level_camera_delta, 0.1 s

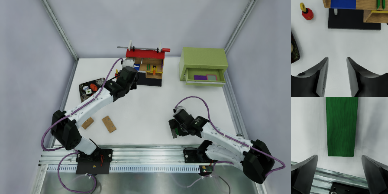R 196 912 305, -12 92 37, 96 1 29, 86. L -96 730 539, 6 56 82, 100 -2 -6, 36. Camera 951, -1 86 51, 100 1 0

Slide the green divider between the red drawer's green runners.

R498519510503501503501 L500500500500500500499
